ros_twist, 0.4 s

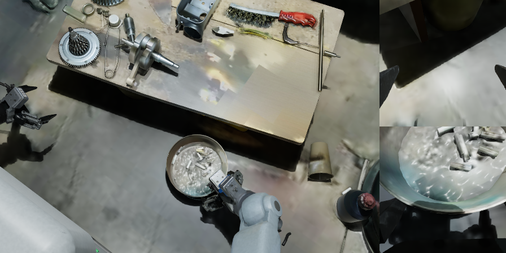R 374 -212 45, 10 49 -87, 98 -18 1, 101. L 274 306 196, 71 -22 -67, -29 -96 0, 101. Camera 155 -278 1476, 22 16 -96, 58 -82 0

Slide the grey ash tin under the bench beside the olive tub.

right_twist: {linear: {x: -0.025, y: 0.117, z: 0.000}, angular: {x: 0.04, y: -0.01, z: -0.02}}
right_gripper: {position: 0.101}
left_twist: {linear: {x: 0.000, y: 0.000, z: 0.000}, angular: {x: 0.00, y: 0.00, z: 0.00}}
left_gripper: {position: 0.101}
